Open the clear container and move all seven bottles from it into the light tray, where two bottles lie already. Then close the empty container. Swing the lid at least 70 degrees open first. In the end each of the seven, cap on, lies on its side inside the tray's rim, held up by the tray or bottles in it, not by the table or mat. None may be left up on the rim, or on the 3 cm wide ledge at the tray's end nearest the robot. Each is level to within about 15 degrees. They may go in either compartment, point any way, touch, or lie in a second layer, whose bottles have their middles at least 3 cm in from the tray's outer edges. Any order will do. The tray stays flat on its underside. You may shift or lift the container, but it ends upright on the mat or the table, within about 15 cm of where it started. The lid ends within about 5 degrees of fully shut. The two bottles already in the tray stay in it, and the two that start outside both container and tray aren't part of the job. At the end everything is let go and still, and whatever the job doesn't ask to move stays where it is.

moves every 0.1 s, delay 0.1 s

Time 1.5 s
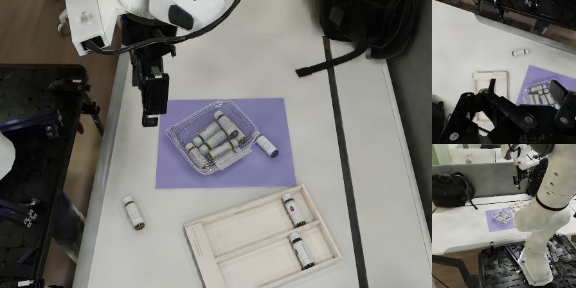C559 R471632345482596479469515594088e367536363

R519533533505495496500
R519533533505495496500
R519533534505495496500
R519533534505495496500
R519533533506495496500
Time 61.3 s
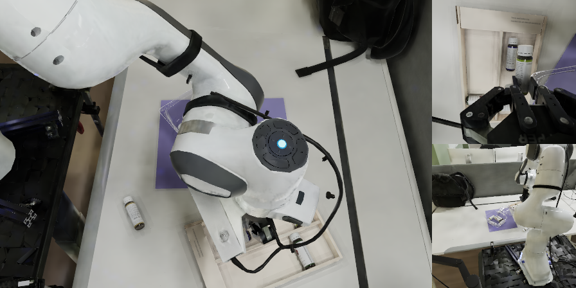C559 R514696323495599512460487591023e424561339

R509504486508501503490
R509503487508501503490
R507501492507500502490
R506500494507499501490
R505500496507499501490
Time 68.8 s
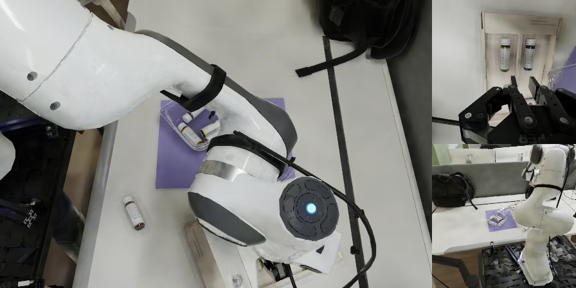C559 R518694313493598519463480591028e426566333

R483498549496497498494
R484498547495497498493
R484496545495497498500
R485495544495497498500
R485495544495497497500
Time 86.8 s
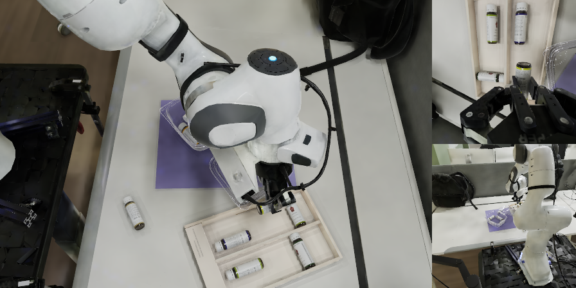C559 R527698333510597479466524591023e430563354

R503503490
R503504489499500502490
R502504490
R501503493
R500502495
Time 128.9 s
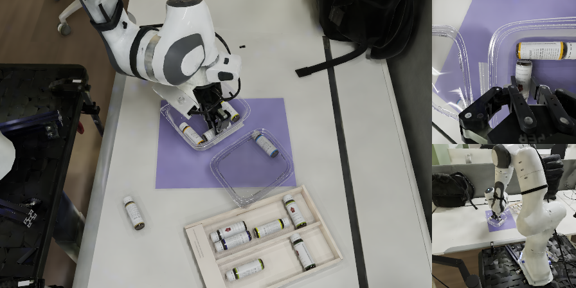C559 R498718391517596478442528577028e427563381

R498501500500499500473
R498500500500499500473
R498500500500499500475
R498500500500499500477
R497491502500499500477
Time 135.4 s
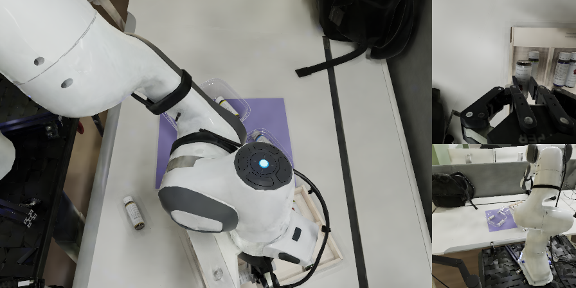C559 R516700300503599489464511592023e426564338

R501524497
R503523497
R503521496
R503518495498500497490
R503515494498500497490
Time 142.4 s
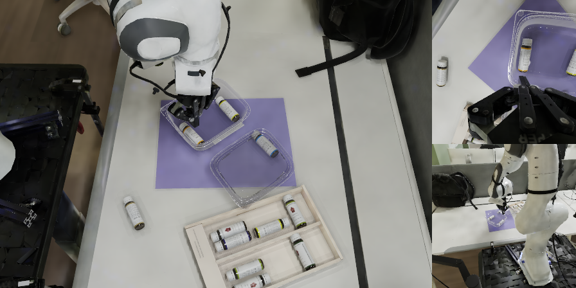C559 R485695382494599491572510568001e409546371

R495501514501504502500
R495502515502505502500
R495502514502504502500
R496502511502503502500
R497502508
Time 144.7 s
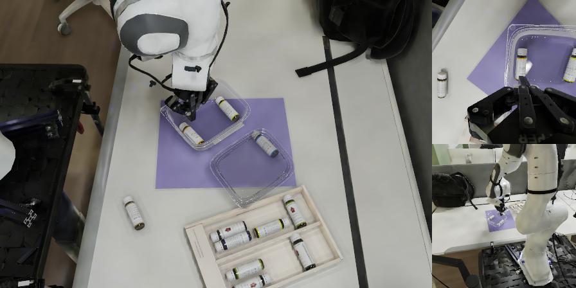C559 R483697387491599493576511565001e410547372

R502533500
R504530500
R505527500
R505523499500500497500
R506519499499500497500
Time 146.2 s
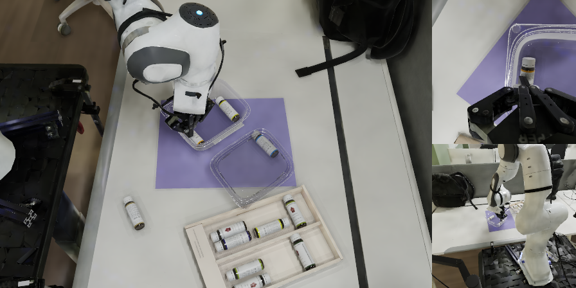C559 R481714387489599494575512565001e422556374

R505502496499500496500
R505503496499500497500
R502503496
R500503497
R499503498
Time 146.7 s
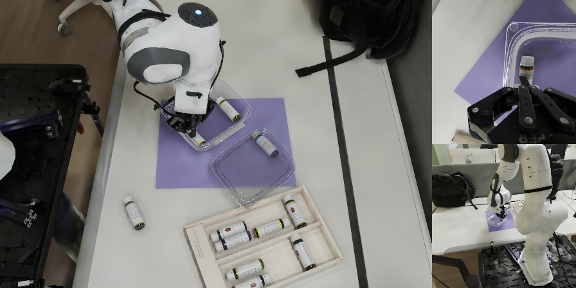C559 R483714387491599494575511565001e422556375

R498503498
R497503499
R497502499
R497502498
R497502499
R497502498
R497502498
R497502499
R500503501
R503503504
R506503506
R509503508
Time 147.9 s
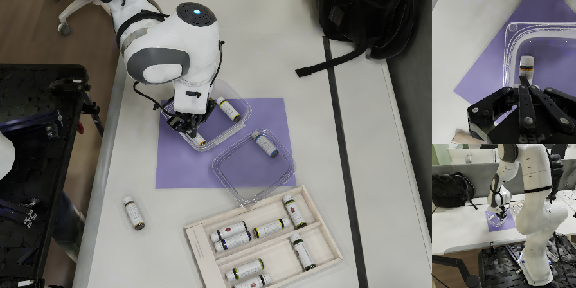C559 R483714387492599493575511565001e422556375

R511504510
R512504511
R511504511
R511504511
R507496508
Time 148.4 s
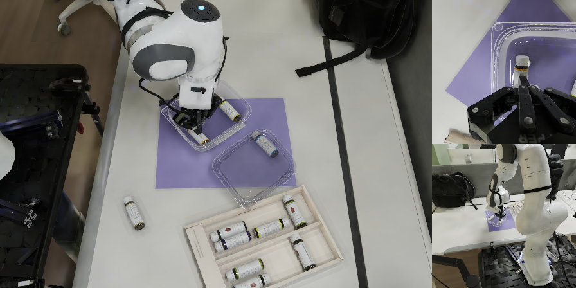C559 R487714390494600493575509565001e423557376

R504489505
R501483503499501503500
R500478503
R499478503497501505525
R497480503495500508525
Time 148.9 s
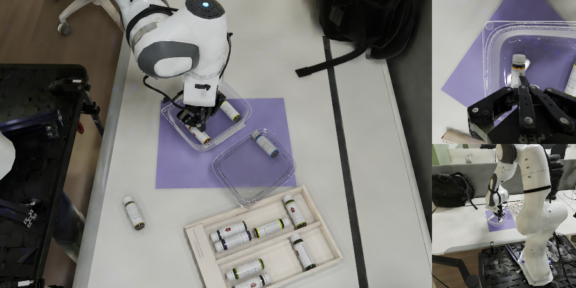C559 R488713391494600493576509565002e423557377

R497485503494500509539
R497491503494500509530
R498496502495500507521
R498500501497500505513
R499502500498501504500
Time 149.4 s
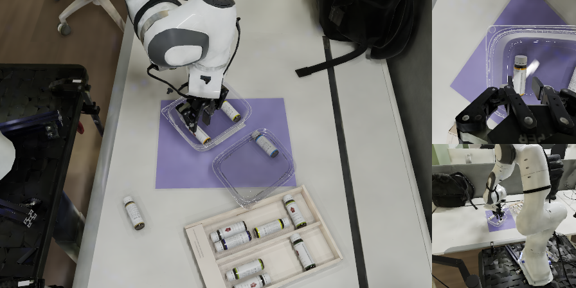C559 R487712391487598488575518564040e423557378

R499499500499501503500
R500496501499500503500
R501493502
R502492503
R501492503
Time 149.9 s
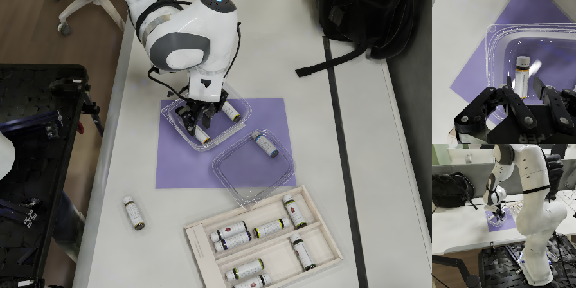C559 R487714390486598487575519564042e424559379

R501492503
R500493503
R499494503
R498496502
R498497502
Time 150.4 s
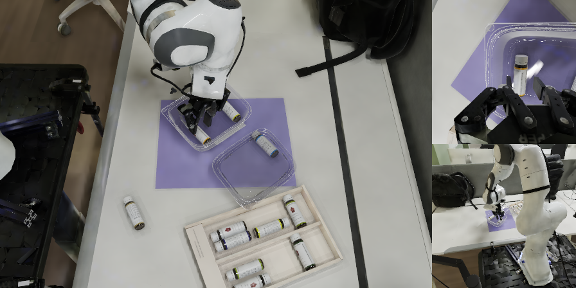C559 R488712391484598486574521563042e424559379

R498498501
R498498501
R498498501
R498498501
R498498500
R498499500
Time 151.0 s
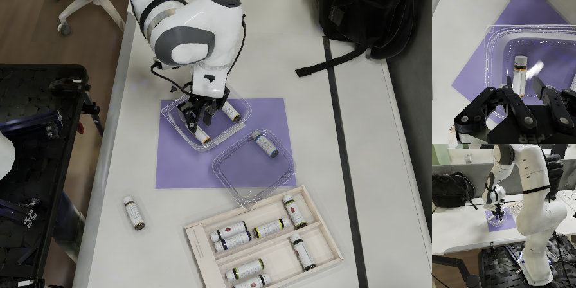C559 R488712391484598486574521564042e424559379

R498500499
R498500499
R498500499
R498500499
hold
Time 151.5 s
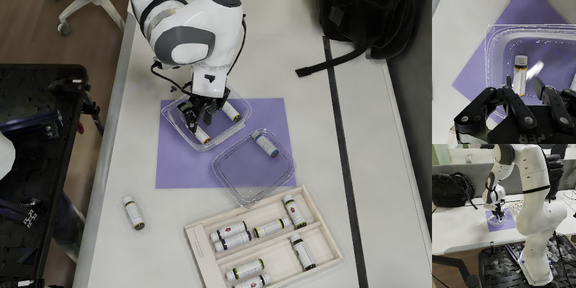C559 R487712391484598486574521564042e424559379

hold
hold
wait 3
R502504499500499500494
R502507497500498500494
R502510496500498500494
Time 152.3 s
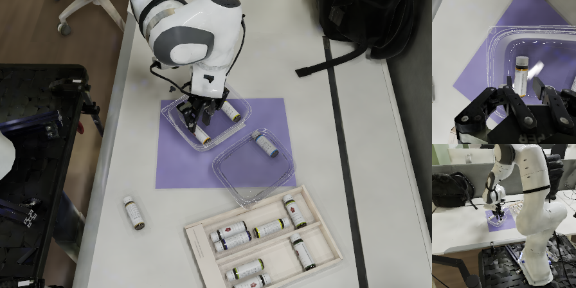C559 R487712391484598486574521564038e424558378

R502513496
R503516497
R503518497
R504517498
R505518498
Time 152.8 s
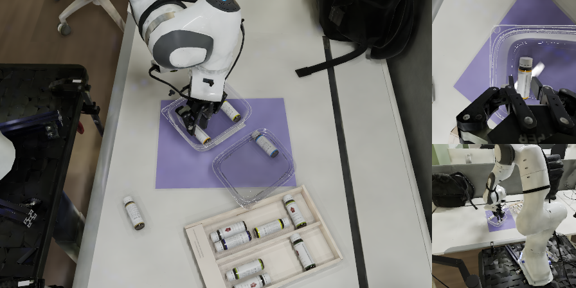C559 R486713390482597486573522564035e424559378

R505518498
R506517498
R506514498
R507512498
R507510498
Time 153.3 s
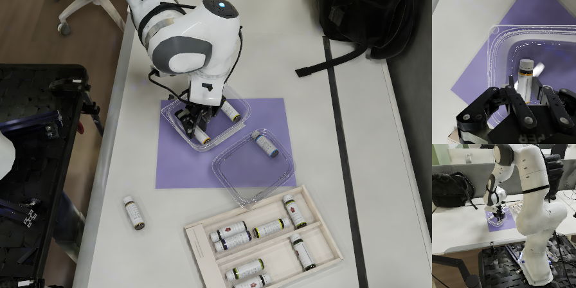C559 R485716390482597486573522564035e426561379

R507509498
R507509498
R507509499
R507508498
R506506498
R506503498
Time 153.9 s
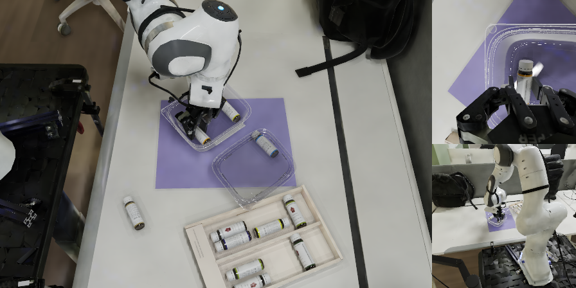C559 R485718390483598487573521564035e427561379

R505501499
R503500499
hold
hold
hold
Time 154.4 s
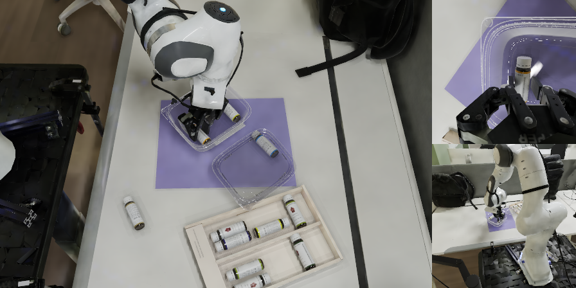C559 R487719389484598486573521565035e428562379

hold
R499500500500500500465
R499500500500500500465
R499500500500500500468
R499499500500500500477
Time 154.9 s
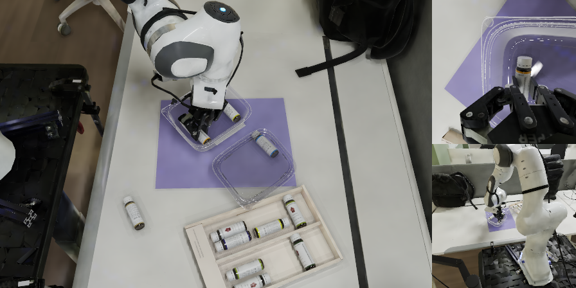C559 R487719389484598486573521565023e427562379

R500491502500500500477
R502483503500500500477
R503468504
R503453504
R501440500
R499432495
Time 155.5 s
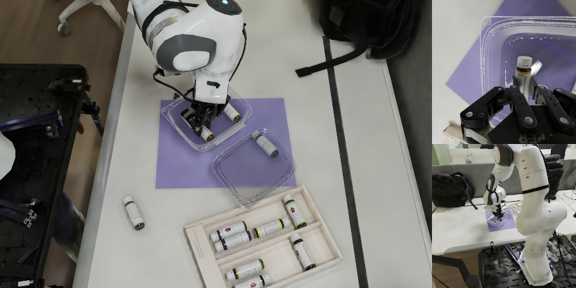C559 R489713390485598486573520565023e425560378

R498441485501494501490
R498453476503487501490
R498471465504482501490
R498483456505479501490
R500490453505477501490
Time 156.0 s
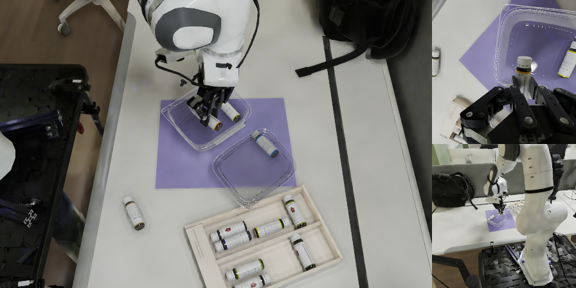C559 R493698384487598486564519574023e417552374

R503492453505476499490
R505492455505476498490
R505492457505476498490
R506491458505476498490
R507491459505475498490
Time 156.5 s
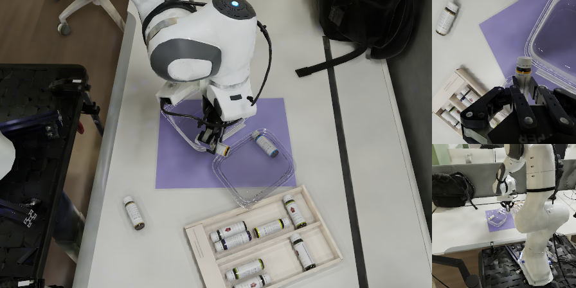C559 R497697366491599488540515590023e418552367

R507491460505475498490
R508492461506475498490
R509493462506476498490
R511494463506476498490
R513497463507476498490
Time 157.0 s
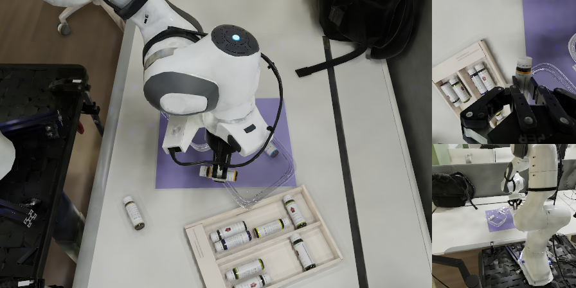C559 R500696348495599490510511599023e418552360

R516500465507476498490
R514501478506483498490
R514504481506485498490
R514505485506486498490
R514504486506487498490
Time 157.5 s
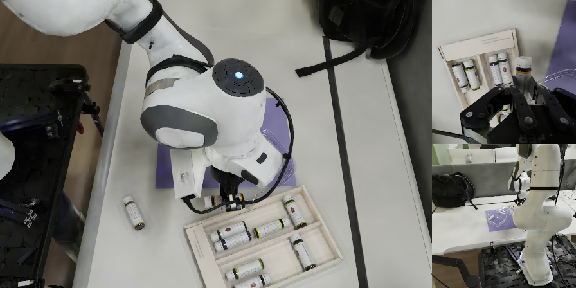C559 R503697335497600493484506599023e419553353

R512502490505491497490
R511502492505493497490
R511501494504493497490
R510501495504493498490
R510500495504494498490
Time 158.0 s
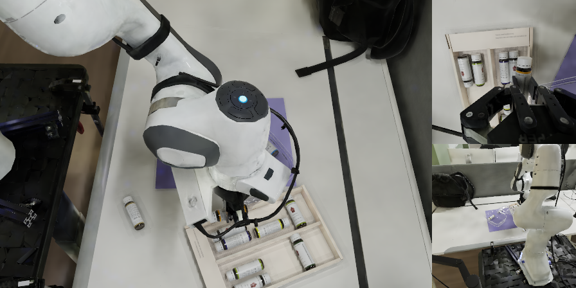C559 R505699329498600496472504596023e421555349

R509499497504496498490
R509499497504496498490
R508499497504496498490
R508500497504496498490
R508499498504497498490
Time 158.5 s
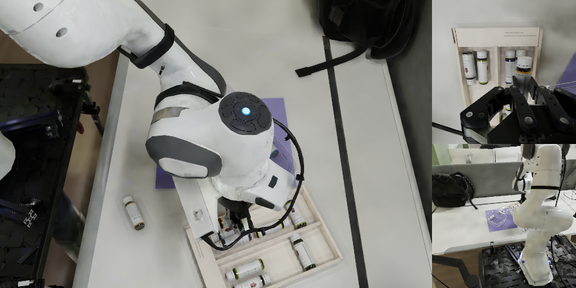C559 R506700326498600497466503594023e422557346

R507498500504498498490
R507497502503499498490
R506496504503499498490
R506496505503500498490
R505496505503500498490
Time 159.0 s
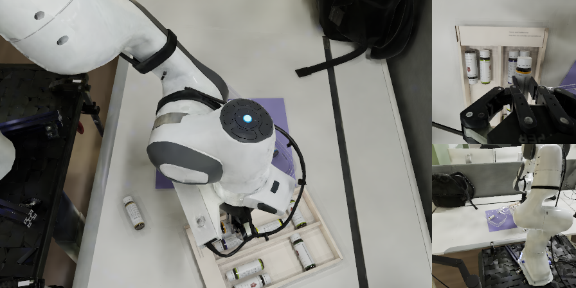C559 R507701324498600497464502593023e422557345

R505496504503500498490
R504496503
R503497501
R501498500
hold
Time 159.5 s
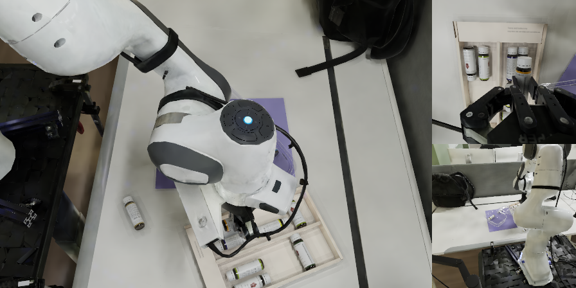C559 R508700325500600500464500593023e422557344

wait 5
R498506500
R497513500500499500490
R497519500
R496524500
R496524499
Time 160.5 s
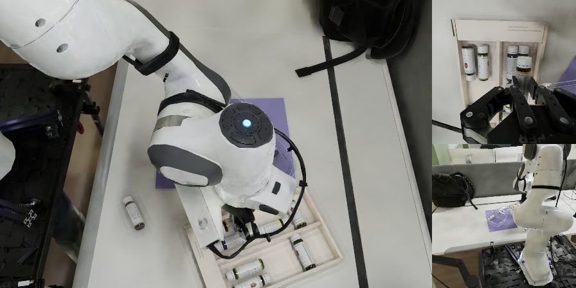C559 R509702326500600500463500593023e423558344

R496522498
R497518497
R497515496
R497514495
R498513494
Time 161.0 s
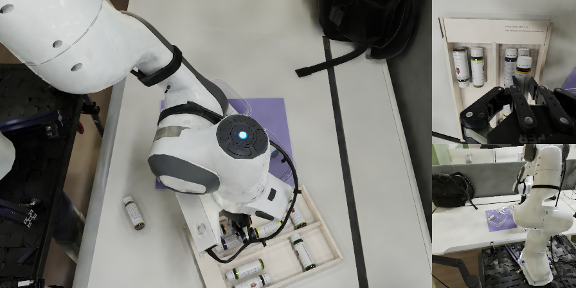C559 R508708327500600501463499593023e426562342

R498511494
R498511494
R498512494
R498510494
R499508494
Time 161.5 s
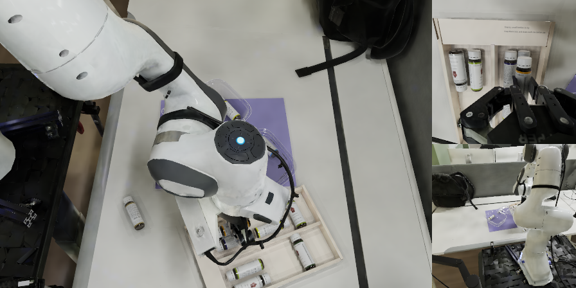C559 R507711327501600502463499593023e427563342

R499506494
R500504494
R500504494
R500504494
R500504494
R501503496498499501514
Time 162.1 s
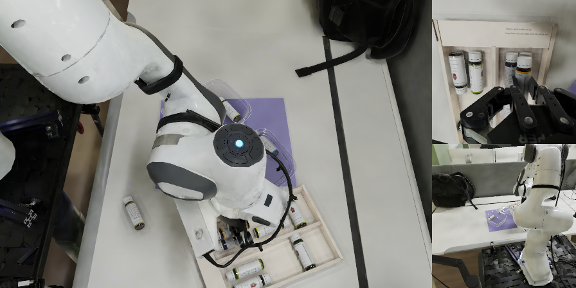C559 R507713326500600501463499593023e428564342

R501502499499499501505
R502501501499500500505
hold
hold
hold
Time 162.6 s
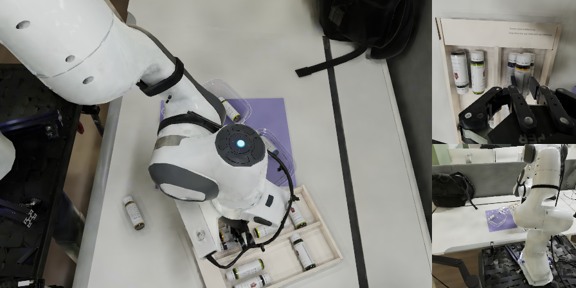C559 R507713325500600500462500592028e428564342

hold
hold
hold
hold
hold
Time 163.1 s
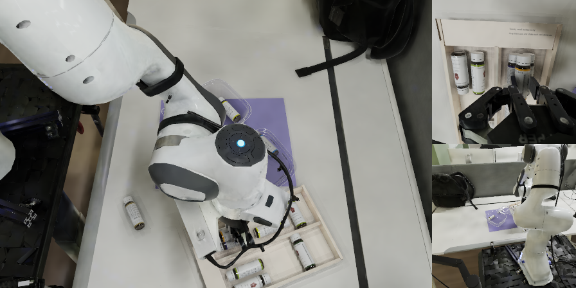C559 R507713325500600500462500593028e428564342

R499491500
R500483500
R499466500
R498451501
R495444509501502501500
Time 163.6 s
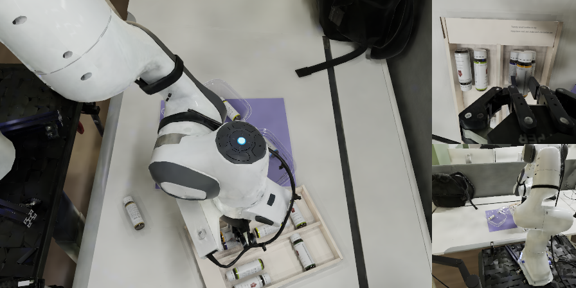C559 R509710324501600499463502593028e427563343

R491442518502504502500
R488455533504511502500
R485468544505517502500
R483482552506520502495
R483490556506522502495
